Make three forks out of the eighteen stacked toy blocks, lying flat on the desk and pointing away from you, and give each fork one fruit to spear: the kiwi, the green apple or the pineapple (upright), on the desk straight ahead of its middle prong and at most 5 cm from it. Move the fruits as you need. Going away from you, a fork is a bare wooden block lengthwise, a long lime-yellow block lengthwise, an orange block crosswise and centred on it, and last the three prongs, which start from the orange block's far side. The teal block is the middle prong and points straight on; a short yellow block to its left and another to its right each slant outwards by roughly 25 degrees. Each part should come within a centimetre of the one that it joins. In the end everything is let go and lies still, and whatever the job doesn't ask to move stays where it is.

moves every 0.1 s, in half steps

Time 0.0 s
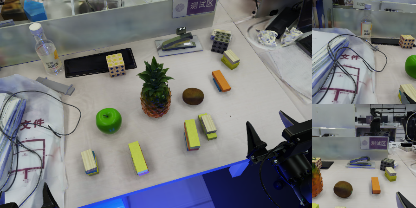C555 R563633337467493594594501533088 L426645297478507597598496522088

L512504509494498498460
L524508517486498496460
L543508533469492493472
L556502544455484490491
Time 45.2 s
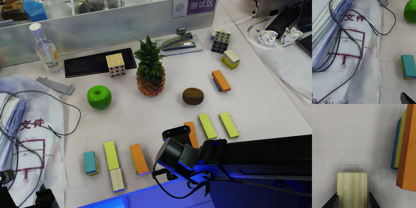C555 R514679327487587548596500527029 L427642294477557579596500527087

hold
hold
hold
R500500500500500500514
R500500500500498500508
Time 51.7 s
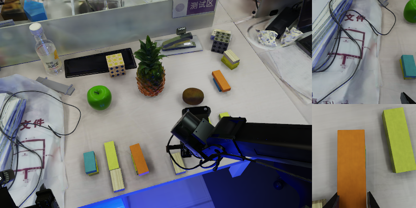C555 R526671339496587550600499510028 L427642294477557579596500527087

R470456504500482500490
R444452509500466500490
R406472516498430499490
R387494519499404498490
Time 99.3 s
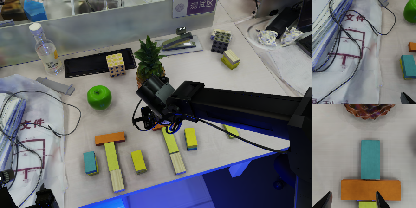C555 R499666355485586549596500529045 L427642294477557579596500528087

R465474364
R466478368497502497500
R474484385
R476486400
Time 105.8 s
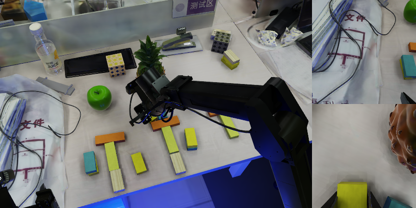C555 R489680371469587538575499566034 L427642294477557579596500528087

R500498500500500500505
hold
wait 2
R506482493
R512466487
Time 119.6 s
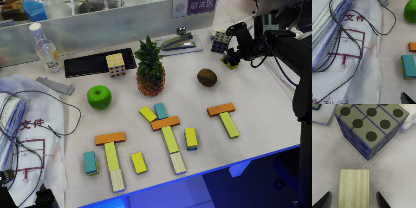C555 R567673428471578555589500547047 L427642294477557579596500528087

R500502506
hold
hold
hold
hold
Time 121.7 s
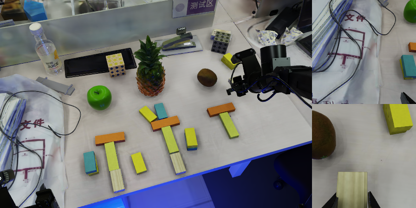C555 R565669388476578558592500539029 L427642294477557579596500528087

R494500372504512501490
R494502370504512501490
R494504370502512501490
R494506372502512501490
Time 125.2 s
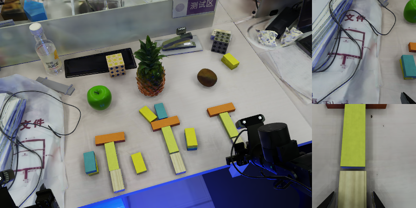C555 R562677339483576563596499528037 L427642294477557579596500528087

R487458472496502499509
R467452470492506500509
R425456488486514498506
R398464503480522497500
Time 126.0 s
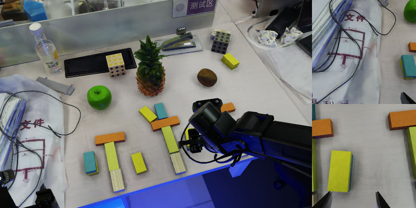C555 R530665340492585551599500515046 L427642294477557579596500528087

R458492509494512498500
R473494507497508497500
R491496504499506498500
hold
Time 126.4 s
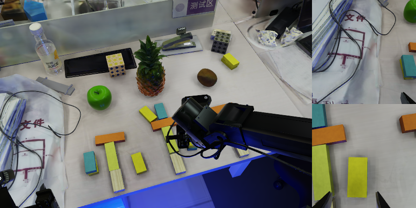C555 R525664341494587550599500511046 L427642294477557579596500528087

R504500501
hold
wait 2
R504498501
hold
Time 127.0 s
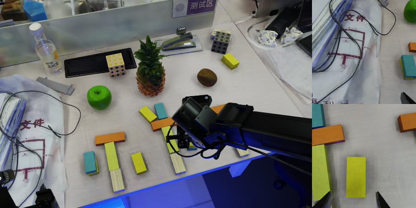C555 R525664341495587550599499510046 L427642294477557579596500528087

hold
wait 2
R499516510
R497534520
R495554532
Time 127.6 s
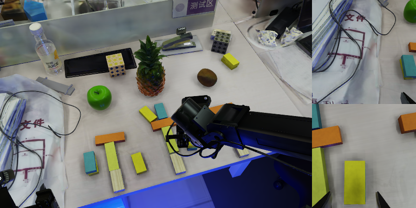C555 R525668343497586550600499509046 L427642294477557579596500528087

R494562536
R492550529
R492534521
R493516509499498502495
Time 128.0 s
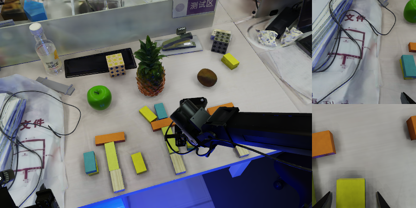C555 R525676348497586550600499509045 L427642294477557579596500528087

R497508503
R498504499
R498504499
R498504499
R498504499
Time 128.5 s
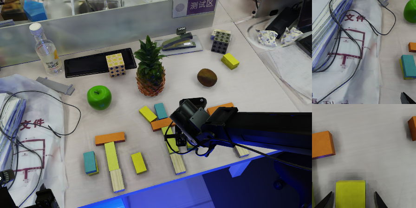C555 R525676349497586550600499509041 L427642294477557579596500528087

R498502499498498501474
R499502498498498501474
R499502498500498500485
R501502498500500500488
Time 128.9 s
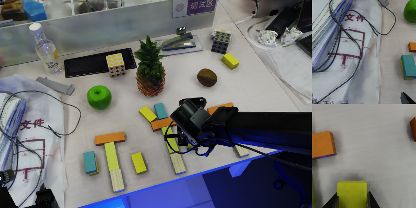C555 R525676349496587550600499510029 L427642294477557579596500528087

R501500498500500500487
R501500498500500500487
R500486500
R500472500
R491464525500502500490
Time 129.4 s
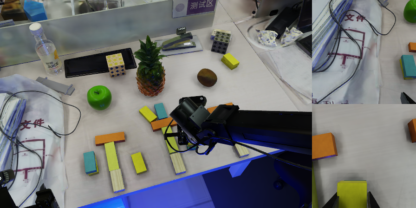C555 R524674349496587550600499509029 L427642294477557579596500528087

R485462548500506500490
R476478580498516499490
R471492598496526499490
R471502598498530499490
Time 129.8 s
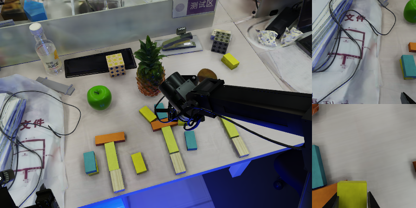C555 R518670366501587550600500499029 L427642294477557579596500528087

R475504591499528498490
R485510570499522498490
R490516558501518498490
R496532528501510498490
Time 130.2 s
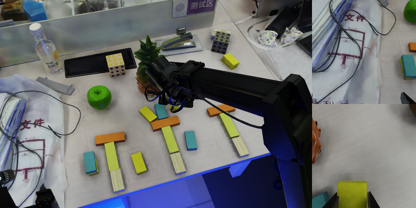C555 R514674379507587549599500487029 L427642294477557579596500528087

R502542509501506498490
R500534494
R498522491
R498506493
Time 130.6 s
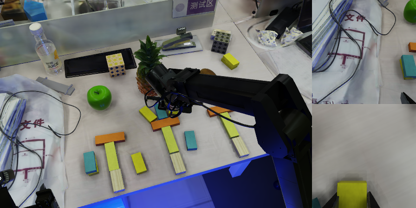C555 R514680378508587548599499485029 L427642294477557579596500528087

hold
hold
hold
R500498500502502501514
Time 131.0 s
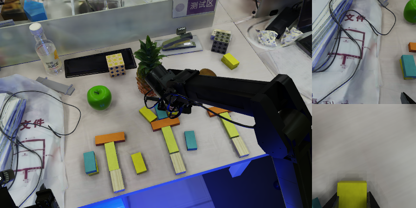C555 R514680378508587548599499485030 L427642294477557579596500528087

R500498500500500500508
R500496500500500500505
hold
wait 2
R500482492
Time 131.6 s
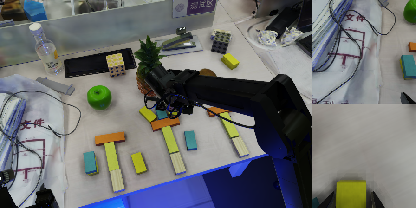C555 R514680378509587548599499485037 L427642294477557579596500528087

R498466483
R504450454502494501509
R511442428502490501509
R528454400501482498506
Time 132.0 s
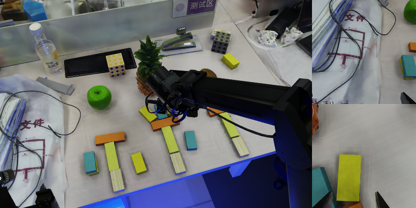C555 R515671367506587549599499490045 L427642294477557579596500528087

R539470382501474498500
R541486387501474498500
R533492403502476501500
R526496422501480502500
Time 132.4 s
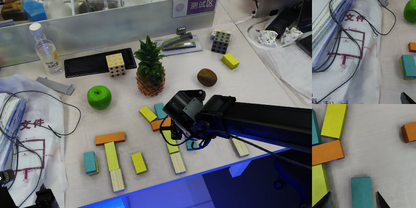C555 R523668346499587550600498504045 L427642294477557579596500528087

R522498435501484502500
R512498456499490502500
R507500469
R505502483
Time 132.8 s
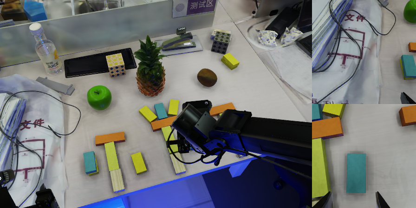C555 R526667339496586550599499510045 L427642294477557579596500528087

R505504491
R501504496
R501504498
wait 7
R498518508
R497536518
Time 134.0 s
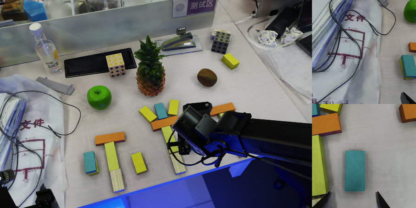C555 R526669339496587549599499510045 L427642294477557579596500528087

R494552529
R492558537
R491544533
R491528525
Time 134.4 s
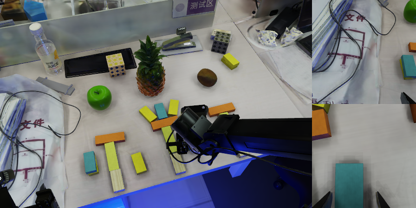C555 R526679344497587549600499509045 L427642294477557579596500528087

R492512512503498503496
R496504505
hold
hold
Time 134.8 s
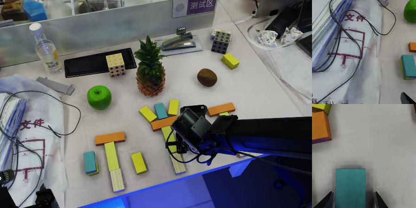C555 R525680345496587549600499510042 L427642294477557579596500528087

hold
hold
R499500502500500500473
R499500502500500500473
R499500502500500500485
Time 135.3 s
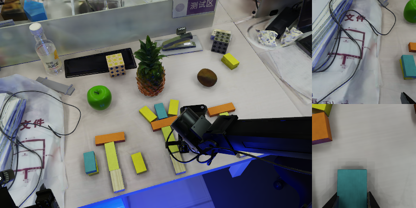C555 R525680345496587550600499510029 L427642294477557579596500528087

R498500499500500500487
R498500499500500500487
R498500499500500500487
R499484502
R499470502
R513460527
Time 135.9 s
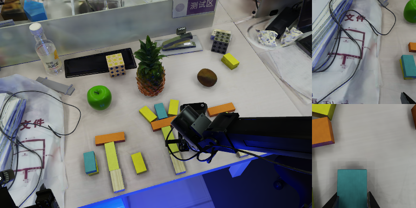C555 R525677346495587550599499510029 L427642294477557579596500528087

R528460549500496500490
R548470582501490498490
R558478599501484498490
R559484610501478498490
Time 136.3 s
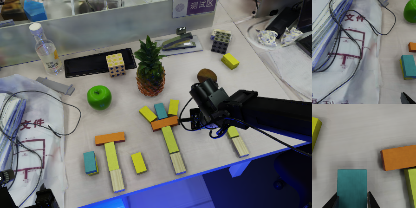C555 R535672362494587549599499514029 L427642294477557579596500528087

R556486613501476498490
R547492600500478500490
R542494588502480501490
R533504569500484500490
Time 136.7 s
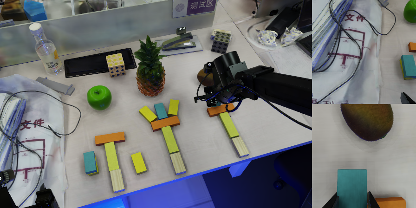C555 R546671381489587548597499523029 L427642294477557579596500528087

R525510559500488500490
R512528532500492500490
R503540511
R497534497
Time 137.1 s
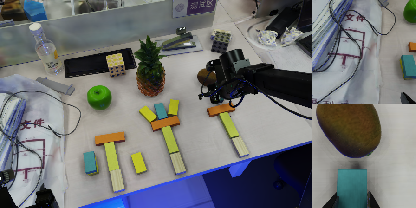C555 R549677385488588547596498527029 L427642294477557579596500528087

R498524491
R499508498
hold
R496496501
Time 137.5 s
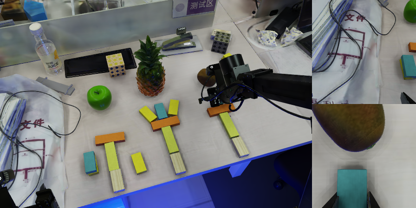C555 R549680385488587547596498527029 L427642294477557579596500528087

R498498499
R498498501
R496496501
R498496501
R498496501
R496496499
R498496499
R498496501
R496496501
R498496501
R498496501
R498496499
R496496499
R498496501
R498496501
R496496501
R496496499
R498496501
R498496501
R498496499
R496496501
R498496501
R498496499501498502514
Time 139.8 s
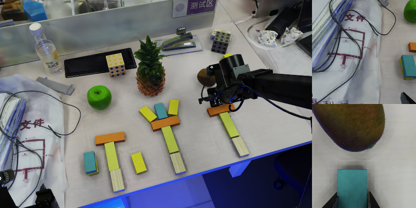C555 R549680385488587547596498527030 L427642294477557579596500528087

R496496499501498502508
R496496501501498502505
R497494503
R497494503
R498494501
R500480494
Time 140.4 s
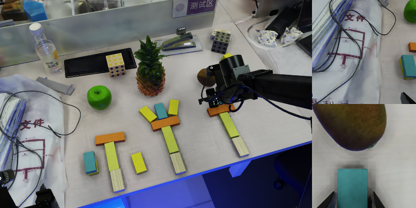C555 R549680384488587547596499528037 L427642294477557579596500528087

R502466486
R514446494501498502509
R526440503501494502509
R544444543508488502506
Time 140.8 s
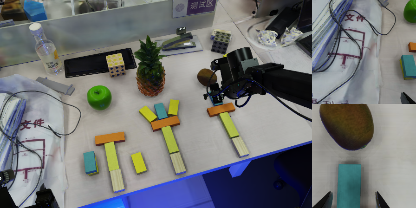C555 R552671385486586548596499529045 L427642294477557579596500528087

R557448578512482503500
R563460604513476506500
R560474608513470506500
R550482599511470505500
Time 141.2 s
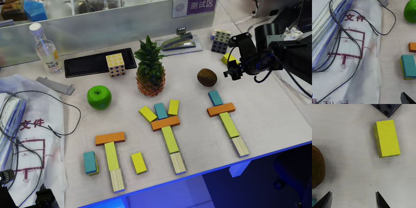C555 R566664405477581554592499540045 L427642294477557579596500528087

R542482590511474507500
R526492571507480506500
R517502559505484505500
R500512537503488505500
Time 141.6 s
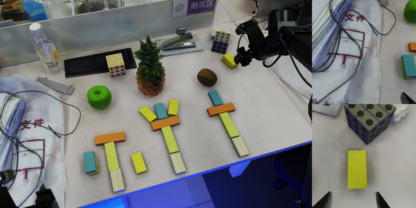C555 R572664420470578555587499549045 L427642294477557579596500528087

R490514520501492504500
R489506509
R490496506
R491492502
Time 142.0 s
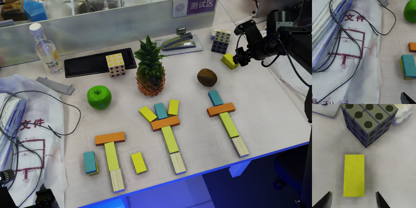C555 R571666421469578554586500550045 L427642294477557579596500528087

R494494500
R494496500
R492494498
R494494498
R494496500
R494496500
R494496498
R492494498
R494494500
R494496500
R494494498
R494496498
R492496498
R494496500
R494496500
R494496498
R494494498
R494494500
R494496500
R494496498
R494496498
R494496500
R487510511
R481522524
R474540534
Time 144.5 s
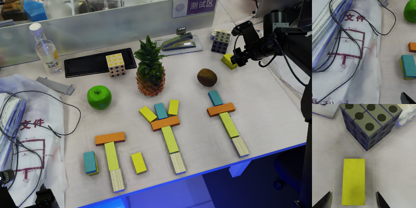C555 R570670424468578553586500551045 L427642294477557579596500528087

R472544540
R478534535
R484522527
R492504514
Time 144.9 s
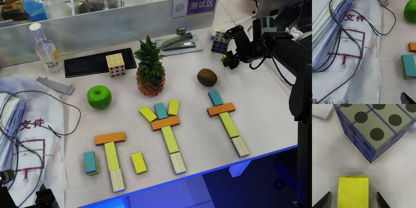C555 R566677429467578553585501552045 L427642294477557579596500528087

R498496508
R498492506
R498492506
R499494504
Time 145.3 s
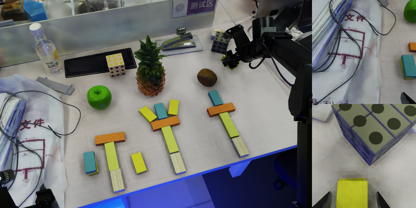C555 R566677429467578553586500552045 L427642294477557579596500528087

R498496501
R498496501
R499496502
R498496501
R498496501
R499496502
R498496501
R498496501
R497496503
R498496501
R498496501
R498496501
R498496501
R498496501
R499496502
R499496504
R498496501
R498496501
R498496501
R498496501
R498496501502500501470
R498496501502500501470
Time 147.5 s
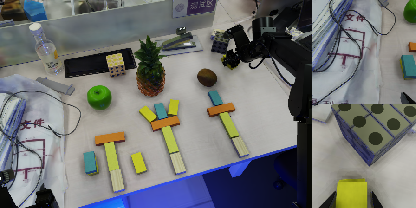C555 R566677430467578554586500552031 L427642294477557579596500528087

R499496502502500501481
R500496500500500500487
R500496500500500500487
R500496500500500500487
R499482498
R499466498
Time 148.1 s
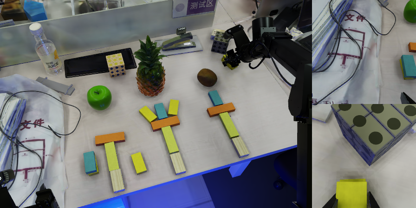C555 R566677429468578553586500552029 L427642294477557579596500528087

R493458471502510501490
R488456445502520501490
R482466414504548501490
R479478395506570502490
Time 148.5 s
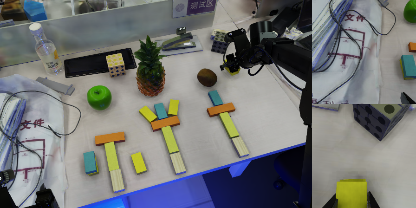C555 R564672415480580557594499534029 L427642294477557579596500528087

R483488396508580502490
R488488408509578505490
R497498427507562504490
R500508440505548504490
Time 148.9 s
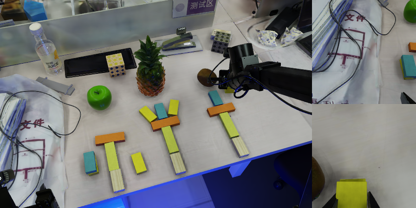C555 R560673397505579562600498494029 L427642294477557579596500528087

R503526466506528502490
R504538485506514502490
R504530495504506501490
R500522494
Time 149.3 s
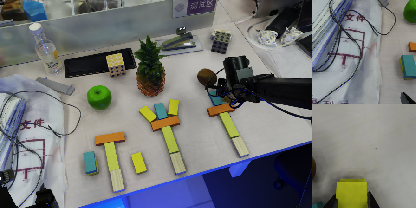C555 R560677393509577563599500485029 L427642294477557579596500528087

R500516492
R500514492
R501516490
R501516490
R501516490
R501516490
R501516490
R501516490
R499520487
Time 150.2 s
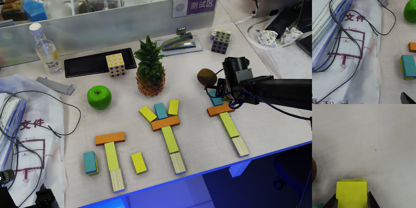C555 R560677393510575565599500485029 L427642294477557579596500528087

R500526484
R500526484
R500528484494500500490
R500528484492500500490
